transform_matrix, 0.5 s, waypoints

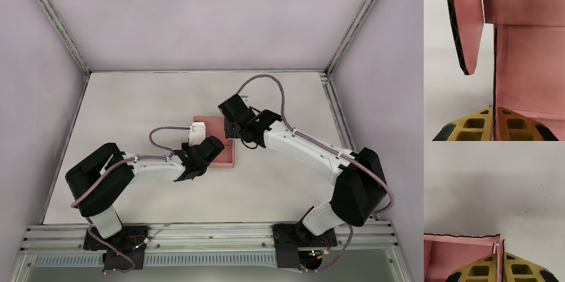R 336 -93 160, 60 5 -80, 4 -100 -3, 1. L 329 47 81, 84 5 -54, 5 -100 -2, 1. Camera -112 -3 852, 49 -1 -87, -1 -100 0
right matrix: 0.795 0.040 0.605 0.336 0.014 -0.999 0.046 -0.093 0.606 -0.028 -0.795 0.160; gripper: 0.001
left matrix: 0.539 0.045 0.841 0.329 0.005 -0.999 0.050 0.047 0.843 -0.023 -0.538 0.081; gripper: 0.001

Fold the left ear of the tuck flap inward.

right matrix: 0.781 0.003 0.624 0.346 0.006 -1.000 -0.003 -0.098 0.624 0.006 -0.781 0.162; gripper: 0.000
left matrix: 0.516 0.065 0.854 0.333 0.016 -0.998 0.067 0.042 0.857 -0.021 -0.515 0.080; gripper: 0.000
